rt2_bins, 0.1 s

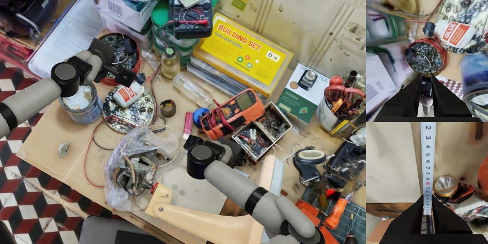R 357 -225 47, -8 -23 -97, 95 -32 0, 18. L 582 153 123, 41 -7 -91, -85 33 -41, 20. Camera 102 -136 1309, 28 4 -96, 17 -99 1

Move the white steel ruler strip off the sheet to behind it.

0 128 128 128 128 128 128 161 128 128 128 128 128 128 193
